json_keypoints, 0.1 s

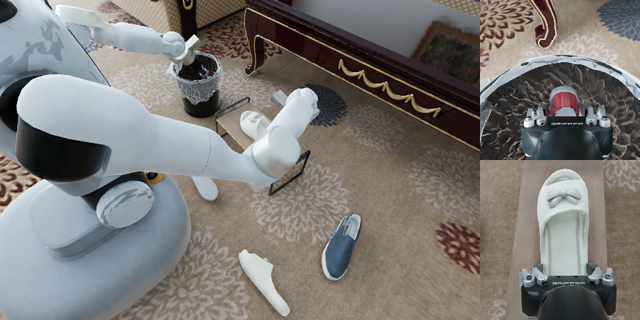R 581 -119 162, 2 28 -96, 100 -5 0, 78. L 659 390 153, 55 -5 -84, -15 -99 -4, 60. Camera 11 -527 1003, 39 42 -82, 74 -68 1
{"right": {"points": [578.9, -152.4, 277.4, 532.0, -116.4, 162.1, 629.9, -121.2, 162.4]}, "left": {"points": [593.3, 396.0, 253.1, 652.7, 350.8, 150.9, 664.9, 430.0, 154.4]}}

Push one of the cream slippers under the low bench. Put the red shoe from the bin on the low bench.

{"right": {"points": [577.4, -150.7, 276.1, 549.7, -116.6, 160.8, 607.6, -119.0, 160.7]}, "left": {"points": [593.3, 396.1, 253.1, 655.7, 370.8, 151.8, 661.8, 410.0, 153.6]}}
